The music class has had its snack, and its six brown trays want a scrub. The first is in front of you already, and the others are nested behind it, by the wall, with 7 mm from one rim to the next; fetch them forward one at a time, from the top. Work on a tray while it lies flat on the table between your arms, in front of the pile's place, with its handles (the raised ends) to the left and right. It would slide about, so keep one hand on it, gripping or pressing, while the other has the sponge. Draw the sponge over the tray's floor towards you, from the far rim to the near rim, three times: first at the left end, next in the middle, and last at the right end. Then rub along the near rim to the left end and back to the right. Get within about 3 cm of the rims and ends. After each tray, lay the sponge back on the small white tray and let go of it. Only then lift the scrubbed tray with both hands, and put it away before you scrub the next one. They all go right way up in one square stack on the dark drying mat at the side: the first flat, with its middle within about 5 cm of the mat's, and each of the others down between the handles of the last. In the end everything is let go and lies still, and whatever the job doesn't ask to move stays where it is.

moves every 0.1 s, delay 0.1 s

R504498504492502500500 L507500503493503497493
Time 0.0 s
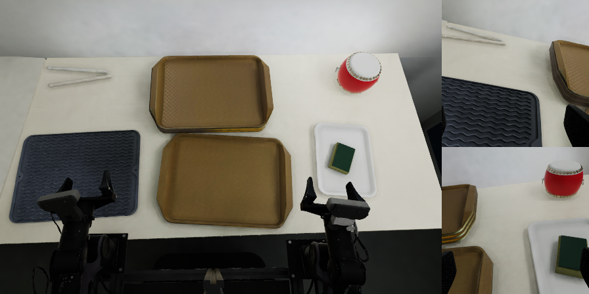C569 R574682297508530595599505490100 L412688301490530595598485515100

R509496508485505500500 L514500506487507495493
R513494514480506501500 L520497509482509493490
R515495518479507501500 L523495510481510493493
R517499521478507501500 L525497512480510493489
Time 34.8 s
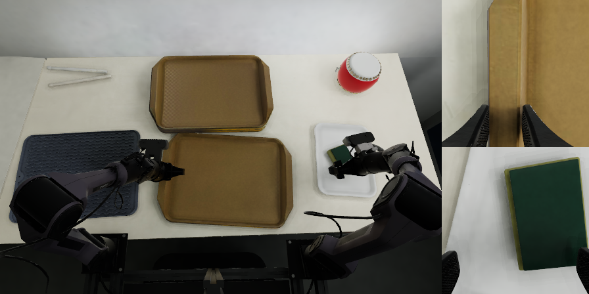C569 R600720319481596521596514523094 L456727315512596525599489494027

R457495491498508509500 L499502498
R458495491499508509500 L499502498
R458495491499508509500 L499502498
R458495492499508508500 L499502498
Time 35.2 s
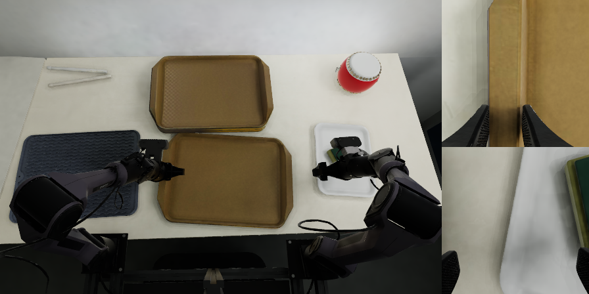C569 R586719316473594520596525512094 L456727315512596525599489494027

R459495493500508508496 L499502498
R460495493500508508500 L499502498
R460496493500508508482 L499502498
R459496493500508508484 L499502498
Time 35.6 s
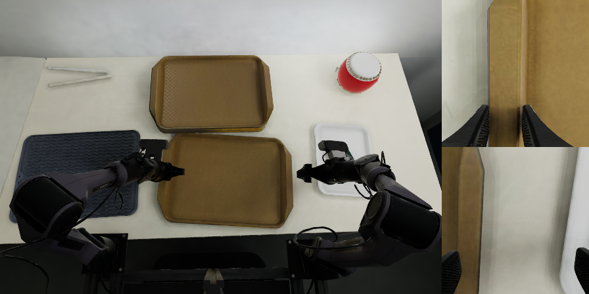C569 R572719313466592521594534503082 L456727315512596525599489494027

R462502494500507507480 L499502498
R466508495500507507487 L499502498
R479517498500504504494 L499502498
R489522501 L499502498
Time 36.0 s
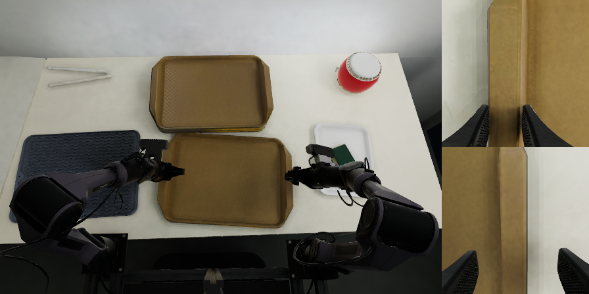C569 R561721311461589524591541494063 L456727315512596525599489494027

R496523502 L499502498
R498516502 L499502498
R498507501 L499502498
R498502500 L499502498
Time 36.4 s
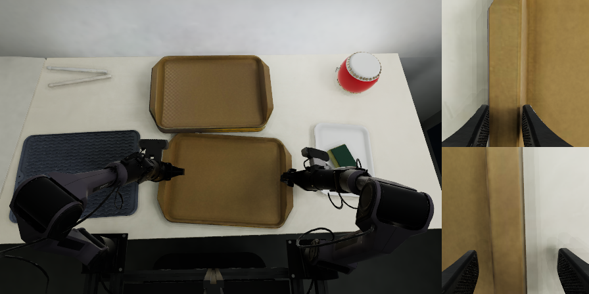C569 R561727311462589524591541493063 L456727315512596525599489494027

R497500500 L499502498
R497500499 L499502498
R497500499 L499502498
R498500499 L498502498
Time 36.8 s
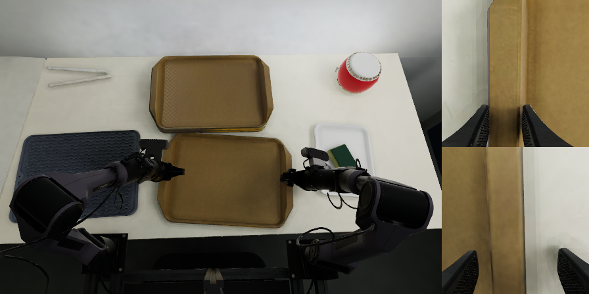C569 R561728311461589524591541494063 L456727315512596525599489494027

L499502498
L499502498
R499500500500500500460 L498502498
R499500500500500500460 L499502498
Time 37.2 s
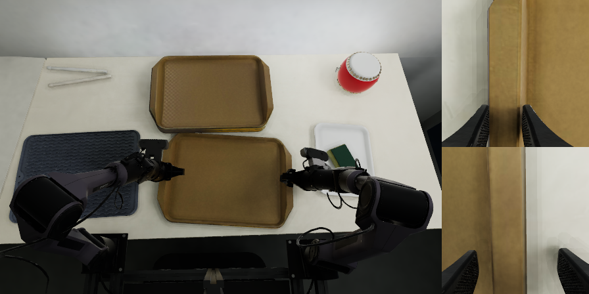C569 R561728311461589524591541495048 L456727315512596525599489494027

R499500500500500500460 L499502498
R503501500500501499471 L498502498
R505501500501501498476 L498502498
R504501500501501498476 L498502498
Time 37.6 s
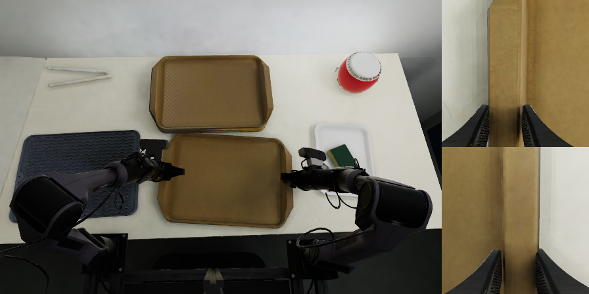C569 R559727311459588523590543496025 L456727315512596526599489494027

R504501500500501498476 L498502498
R504496500 L498497498
R504491500 L498492498
R504484501 L498485498
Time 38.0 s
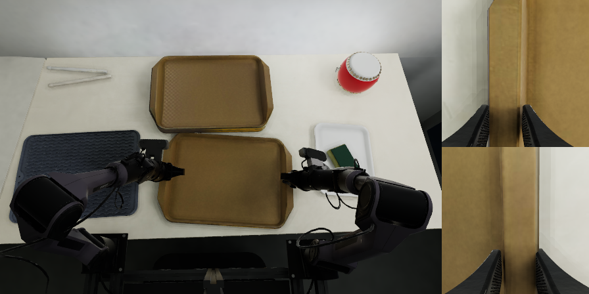C569 R559727310460589523590543494025 L457727315513596525599488494027

R502477503 L498477498
R501481504 L496479499
R501487506 L496484500
R501492507 L497489501
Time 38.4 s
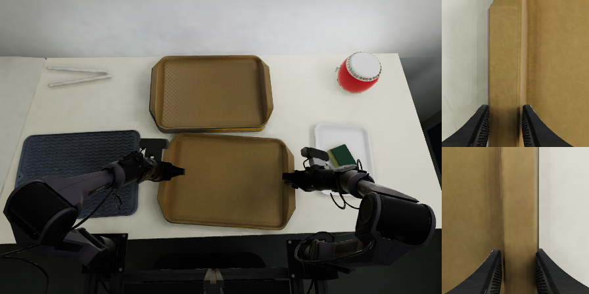C569 R559723309460589522591542493025 L457724315513596525599488493027

R501493507503499500490 L497491501
R501493508503499500490 L497491501
R501493508503499500490 L497491501
R502494507503499500490 L497493501
